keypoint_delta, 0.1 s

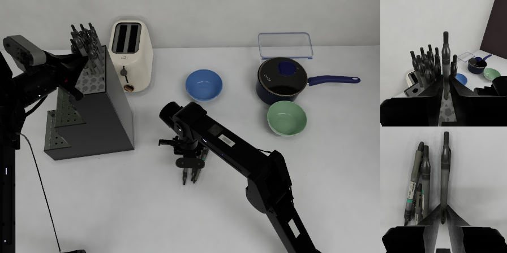R -21 890 347, -4 100 0, -100 -4 7, 9. L -238 503 413, 61 24 75, 78 -1 -63, 9. Camera 902, -1 90 44, 100 1 0

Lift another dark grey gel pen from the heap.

R498501500490501501509501500 L501501495492500508507500496
